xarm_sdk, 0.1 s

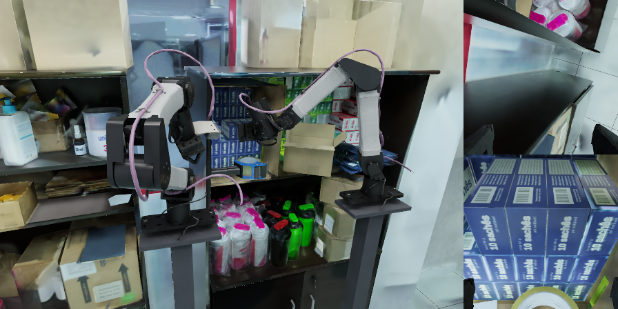R 329 -2 178, 95 3 -30, 3 -100 2, 86. L 131 256 180, 50 -22 -84, -86 -24 -45, 61. Camera -695 352 460, 91 -25 -33, -26 -97 1
right.set_servo_cartesian([329.4, -1.7, 178.2, 176.6, -72.3, 5.1])
right.set_gripper_position(815)
left.set_servo_cartesian([130.9, 256.2, 179.8, -151.8, -17.9, -83.5])
left.set_gripper_position(583)

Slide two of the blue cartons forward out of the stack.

right.set_servo_cartesian([352.4, -4.0, 175.9, 175.9, -73.3, 5.8])
right.set_gripper_position(819)
left.set_servo_cartesian([130.9, 256.2, 179.8, -151.8, -17.9, -83.4])
left.set_gripper_position(572)
